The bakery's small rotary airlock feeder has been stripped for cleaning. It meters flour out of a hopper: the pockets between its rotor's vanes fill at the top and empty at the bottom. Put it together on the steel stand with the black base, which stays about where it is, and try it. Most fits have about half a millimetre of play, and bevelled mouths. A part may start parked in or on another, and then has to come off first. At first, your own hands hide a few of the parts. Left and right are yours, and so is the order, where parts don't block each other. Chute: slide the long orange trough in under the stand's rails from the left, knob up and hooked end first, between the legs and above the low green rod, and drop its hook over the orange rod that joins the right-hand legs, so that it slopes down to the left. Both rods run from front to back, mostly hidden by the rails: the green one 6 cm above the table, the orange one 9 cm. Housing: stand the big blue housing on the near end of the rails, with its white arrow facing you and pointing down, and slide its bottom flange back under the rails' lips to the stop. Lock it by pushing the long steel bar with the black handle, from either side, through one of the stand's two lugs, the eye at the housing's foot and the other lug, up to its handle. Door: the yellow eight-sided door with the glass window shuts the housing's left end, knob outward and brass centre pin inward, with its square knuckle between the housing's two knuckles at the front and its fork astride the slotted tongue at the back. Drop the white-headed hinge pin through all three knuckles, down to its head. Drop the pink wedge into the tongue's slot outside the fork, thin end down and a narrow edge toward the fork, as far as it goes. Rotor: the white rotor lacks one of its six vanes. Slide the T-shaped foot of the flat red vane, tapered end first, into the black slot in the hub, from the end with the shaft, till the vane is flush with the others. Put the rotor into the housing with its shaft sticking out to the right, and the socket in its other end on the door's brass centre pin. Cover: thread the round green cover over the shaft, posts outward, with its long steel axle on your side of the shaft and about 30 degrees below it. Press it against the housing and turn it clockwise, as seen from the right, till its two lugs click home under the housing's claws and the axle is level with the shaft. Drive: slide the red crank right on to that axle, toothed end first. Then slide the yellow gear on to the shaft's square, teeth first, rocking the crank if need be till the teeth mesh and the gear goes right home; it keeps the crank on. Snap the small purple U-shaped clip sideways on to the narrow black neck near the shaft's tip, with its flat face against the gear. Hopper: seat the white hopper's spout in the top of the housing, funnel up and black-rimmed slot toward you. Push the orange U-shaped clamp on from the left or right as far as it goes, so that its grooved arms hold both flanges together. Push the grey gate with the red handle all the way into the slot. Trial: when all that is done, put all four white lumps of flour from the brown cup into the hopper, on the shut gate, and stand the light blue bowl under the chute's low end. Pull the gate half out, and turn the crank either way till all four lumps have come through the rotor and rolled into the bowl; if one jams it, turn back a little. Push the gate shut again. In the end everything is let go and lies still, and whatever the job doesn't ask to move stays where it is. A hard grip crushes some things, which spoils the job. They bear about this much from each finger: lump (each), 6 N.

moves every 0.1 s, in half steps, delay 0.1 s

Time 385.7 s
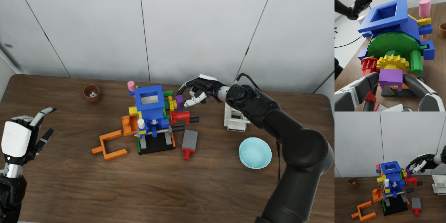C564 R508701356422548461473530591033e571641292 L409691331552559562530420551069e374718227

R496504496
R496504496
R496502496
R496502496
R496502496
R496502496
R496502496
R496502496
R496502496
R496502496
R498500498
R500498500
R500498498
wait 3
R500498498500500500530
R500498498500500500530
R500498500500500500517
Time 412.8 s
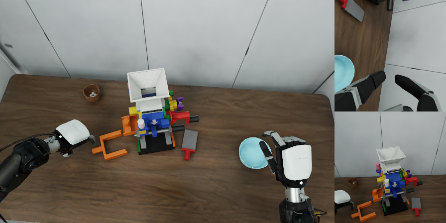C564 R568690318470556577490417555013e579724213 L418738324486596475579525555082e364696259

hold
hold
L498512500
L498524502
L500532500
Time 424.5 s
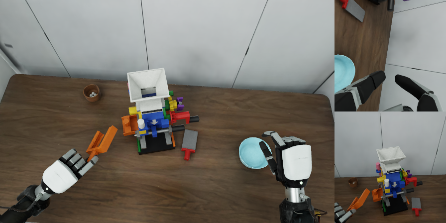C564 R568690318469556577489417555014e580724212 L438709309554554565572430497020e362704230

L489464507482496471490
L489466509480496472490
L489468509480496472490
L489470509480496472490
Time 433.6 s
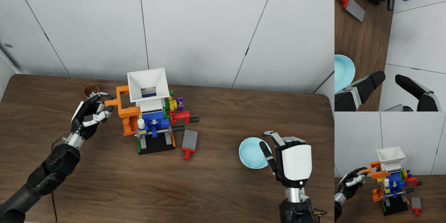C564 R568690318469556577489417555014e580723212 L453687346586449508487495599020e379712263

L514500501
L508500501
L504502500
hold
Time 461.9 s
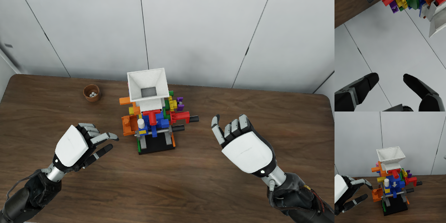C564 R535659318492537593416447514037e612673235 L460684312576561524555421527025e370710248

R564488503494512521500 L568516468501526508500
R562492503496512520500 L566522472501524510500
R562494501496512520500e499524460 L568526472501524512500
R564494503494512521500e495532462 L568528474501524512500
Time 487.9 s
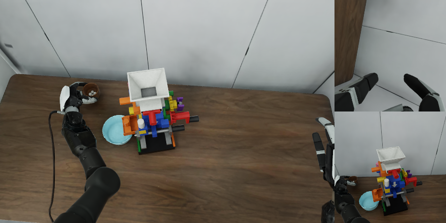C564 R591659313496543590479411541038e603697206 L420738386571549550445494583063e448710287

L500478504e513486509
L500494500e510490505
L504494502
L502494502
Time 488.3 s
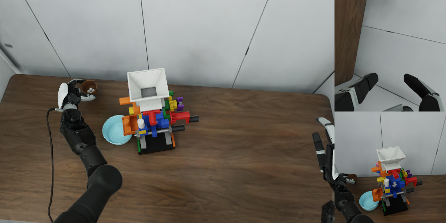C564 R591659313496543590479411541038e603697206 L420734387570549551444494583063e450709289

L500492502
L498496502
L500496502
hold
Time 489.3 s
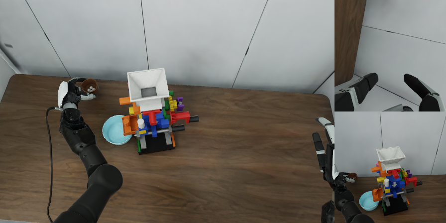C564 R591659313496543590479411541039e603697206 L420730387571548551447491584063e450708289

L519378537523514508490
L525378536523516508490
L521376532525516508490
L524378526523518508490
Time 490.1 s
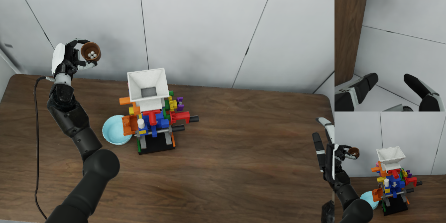C564 R591659313496543590479411541039e603697206 L431688397578543546470463588063e449696298

L546382500521522514490
L554386493521522516490
L557388489519524516490
L563394481518526519490
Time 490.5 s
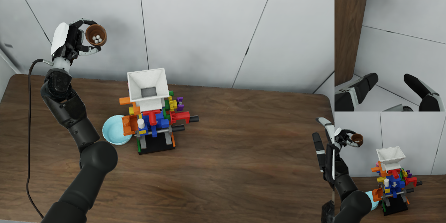C564 R591659313496543590479411541039e603697206 L441668397580546539488450585063e448689302

L566398474518528521490
L568410468516528523490
L567420464514528525490
L563436461510526523490e485476511
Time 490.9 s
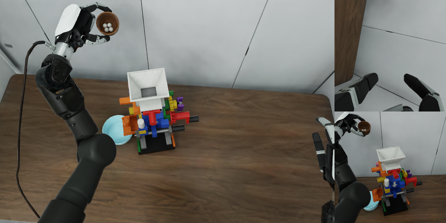C564 R591659313496543590479411541039e603697206 L454651391579555527512442580063e448681305

L559450459508524523490e479482510
L534474473506514518490
L534484471502514520490
L543486462500520526490
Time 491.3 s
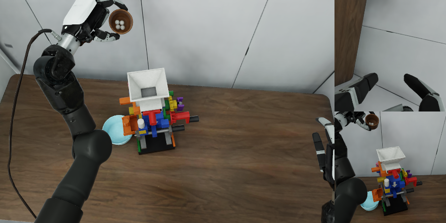C564 R591659313496543590479411541039e603697206 L465643385574565518533442574063e445677307

L548488454501524530490e473484510
L544492452501524530490e465486509
L526516456495518533490
L519528458491516533490
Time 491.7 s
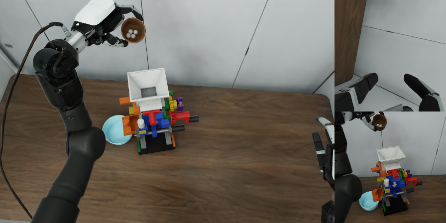C564 R591659313496543590479411541039e603697206 L474642375562578506556451567063e440674308

L503542466491510537490
L492546473491506533490
L490540479490504525490e430480500
L489532485492502519490
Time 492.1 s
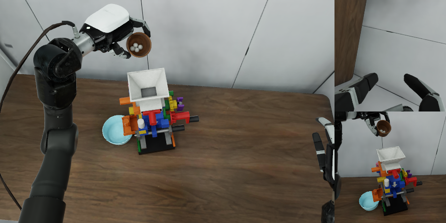C564 R591659313496543590479411541039e603697206 L477647367545589497571467562063e425670310

L487526489493500515490
L491518489493502509490e464484497
L491514491495502508490
L492512495497500508490
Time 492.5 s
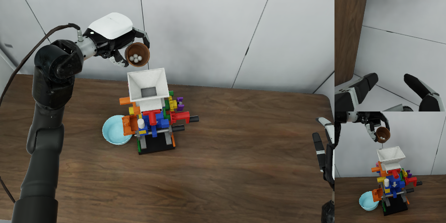C564 R591659313496543590479411541039e603697206 L475652364536593491575477562063e417668309

L495510492495500506490
L497510490495502506490e470478497
L495508492494500504490e465476495
L490504501
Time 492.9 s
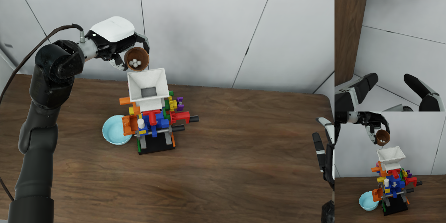C564 R591659313496543590479411541039e603697206 L475654362531594488577483561063e414665309

L494500503
hold
hold
hold
L503500494513500507490
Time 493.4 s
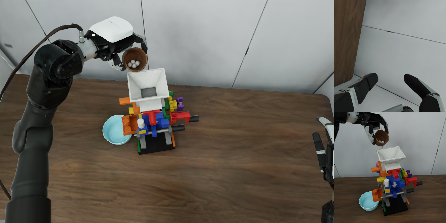C564 R591659313496543590479411541039e603697206 L474655363530595488577484562063e411664309

L505502490526500518490
L507506487532500523490
L507508485530500524490e473488494
L507510485530502524490e471484494
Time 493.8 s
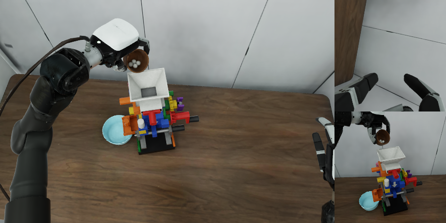C564 R591659313496543590479411541039e603697206 L475654361519598504579482559063e410663308

L501512488530500526490
L505504488528500522490
L507504487526500518490
L507506489523500516490
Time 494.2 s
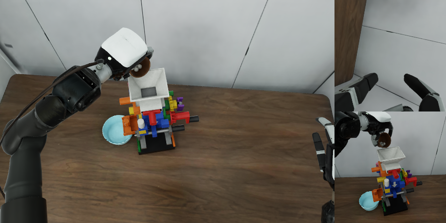C564 R591659313496543590479411541039e603697206 L476656358504597524582484555063e407662308

L507508489521500516490
L505510492521500516490
L505512490521500516490
L505512490519500516490
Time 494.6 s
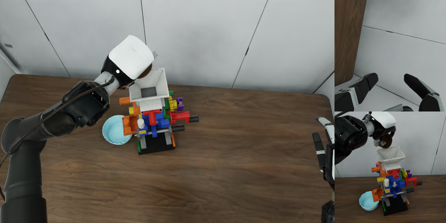C564 R591659313496543590479411541039e603697206 L477656357493591540584483552063e407662308

L505514490519500516490
L505512492521500516490
L507512489522500518490e514524501
L507514489520500518490e516530501
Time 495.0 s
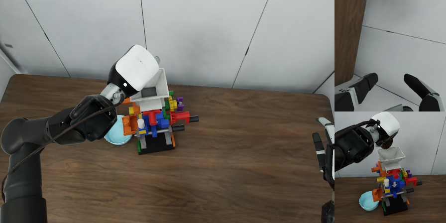C564 R591659313496543590479411541039e603697206 L478656356483582554585484551063e407663308

L511518489517502517490
L507516491519502516490
L505514492520500518490
L505514492520500518490
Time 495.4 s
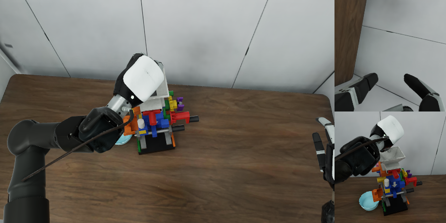C564 R591659313496543590479411541039e603697206 L479657354474571566586487548063e409666308

L507514491522500518490e512532497
L505514492522500518490e512538497
L507520489517500517490
L503516494509500509490
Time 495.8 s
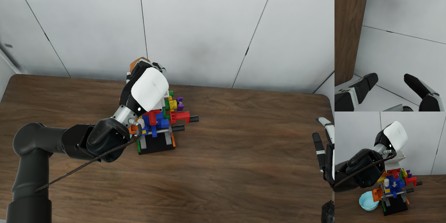C564 R591659313496543590479411541039e603697206 L480657353466555576588489546063e411670308

L502512498
L498506500
L496504500
L498504500
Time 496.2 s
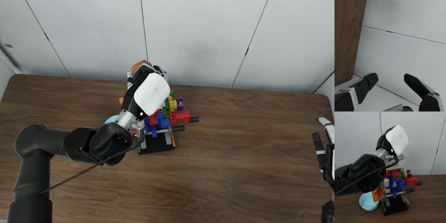C564 R591659313496543590479411541039e603697206 L481659352465553577588491546063e411672307

hold
hold
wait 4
L495498508487500493490
L491496515477500484490
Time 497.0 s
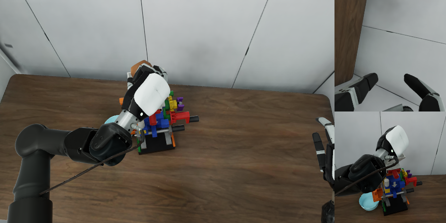C564 R591659313496543590479411541039e603697206 L481660352465554577588491546063e411672307

L486488521472496476490
L484478521474496474490
L486478519472498474490
L487480517472498474490
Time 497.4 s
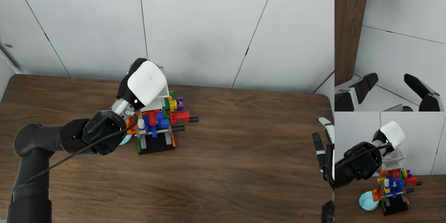C564 R591659313496543590479411541039e603697206 L479661354473573563587491548063e410670308

L487478517474496474490
L489480515474498474490
L489482513472498474490
L489482515472496474490
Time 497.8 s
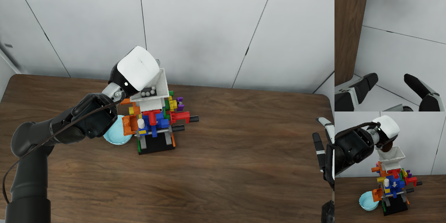C564 R591659313496543590479411541039e603697206 L478660356485587546585488551063e409668308

L489482515472496476490
L489482515472498476490
L489482515472498474490
L487484515472496474490e484476499
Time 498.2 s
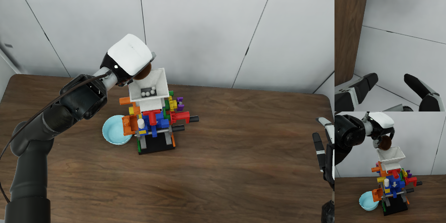C564 R591659313496543590479411541039e603697206 L476659358498596527583486554063e409666308

L487484515470496474490e482472500
L485482517472496478490
L487482517472496476490
L491482515472498474490
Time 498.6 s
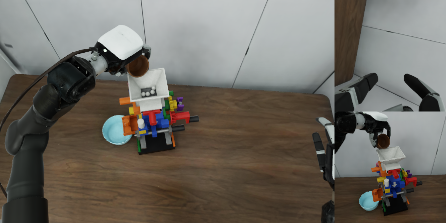C564 R591659313496543590479411541039e603697206 L474658361513599506580486558063e408663308

L491484513470498474490e490476499
L491484511470498476490e486472497
L489484513485496487490
L493488511496496494490
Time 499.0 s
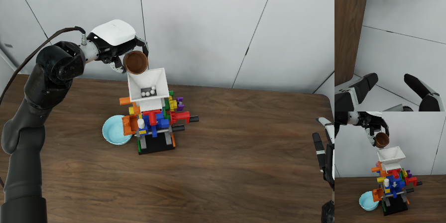C564 R591659313496543590479411541039e603697206 L473656362527595487578486561063e407660308

L500490502
L502492500
L502492498
L502492498
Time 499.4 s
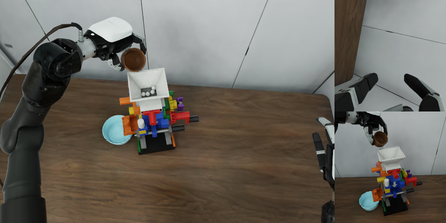C564 R591659313496543590479411541039e603697206 L472656363528595486577486562063e406660308

L502494500
L500494500
hold
hold
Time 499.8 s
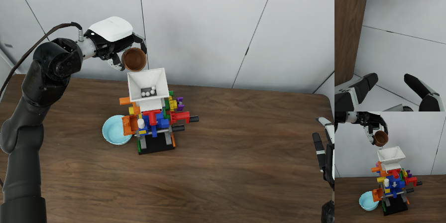C564 R591659313496543590479411541039e603697206 L473655363529595486577485562063e406659308

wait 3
L507490509503494486490
L514482519506488471490
L509484533507484465490
L502500544503484468490
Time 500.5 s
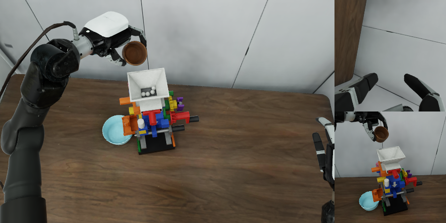C564 R591659313496543590479411541039e603697206 L474650366542590491571473565063e406662308

L490510551501480468490
L482512552499478468490
L472520553497478468490
L468526551495476468490e531568491
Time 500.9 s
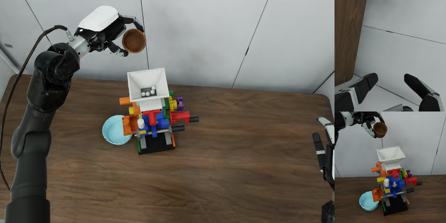C564 R591659313496543590479411541039e603697206 L472649375562578500554457573063e409671307

L460538552493474470490e539574489
L462544545491476469490
L457552542492476473490
L451556540492474477490
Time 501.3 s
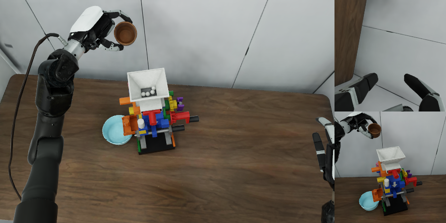C564 R591659313496543590479411541039e603697206 L465654385576565511531450581063e414682305

L464546527492482483490e535548487
L472548520492486483490
L466554523492482483490
L464552521493482487490
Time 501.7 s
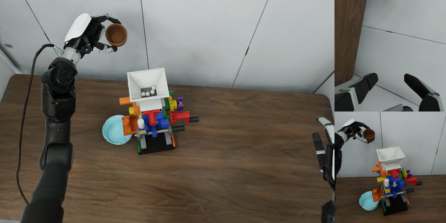C564 R591659313496543590479411541039e603697206 L456663391581555519513451587063e419691303

L463558517491482487490e537538483
L459566516489480485490e541540482
L463568513489482483490
L465572509489484487490
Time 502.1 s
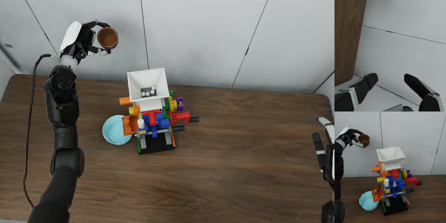C564 R591659313496543590479411541039e603697206 L448672395583548528496456590063e424697300

L460574507489482489490
L458576508489480491490e540530481
L476550504491488493490e543516488
L486548497491492491490
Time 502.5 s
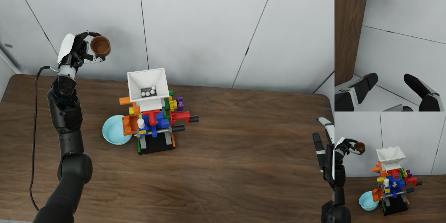C564 R591659313496543590479411541039e603697206 L440685397582545536481463591063e429702297

L480556496491488493490
L468570497491484493490
L476556496492488495490e533512487
L475558494490488497490e541508488
